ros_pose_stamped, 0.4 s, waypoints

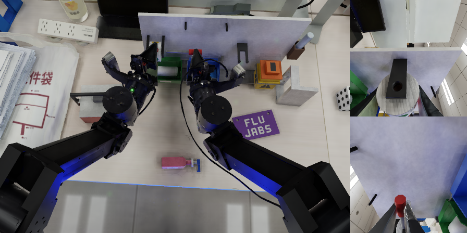R 519 -23 168, 98 20 1, 1 1 -100, 14. L 524 77 162, 95 -31 0, 0 -1 100, 48. Camera 162 13 759, 31 1 -95, 5 -100 1
right_pose: {position: {x: 0.5189, y: -0.0231, z: 0.1683}, orientation: {x: -0.544, y: 0.445, z: -0.447, w: 0.553}}
right_gripper: {position: 0.0135}
left_pose: {position: {x: 0.5240, y: 0.0770, z: 0.1619}, orientation: {x: 0.575, y: 0.413, z: 0.416, w: 0.570}}
left_gripper: {position: 0.0478}

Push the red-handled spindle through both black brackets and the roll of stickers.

right_pose: {position: {x: 0.5189, y: -0.0173, z: 0.1631}, orientation: {x: -0.546, y: 0.450, z: -0.450, w: 0.545}}
right_gripper: {position: 0.0000}
left_pose: {position: {x: 0.5240, y: 0.0772, z: 0.1619}, orientation: {x: 0.575, y: 0.413, z: 0.415, w: 0.571}}
left_gripper: {position: 0.0357}
